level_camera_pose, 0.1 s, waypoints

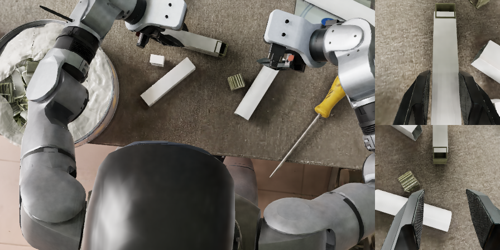R 134 731 183, -61 78 16, 26 1 96, 41. L -7 791 220, 68 70 -20, -27 -2 -96, 25. Camera 816, 0 100 7, 100 0 0
R534683296439578516526501596041 L498698305568570480473498404025

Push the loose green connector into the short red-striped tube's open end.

R535681295438577515526502597042 L499698305569570480473499404000
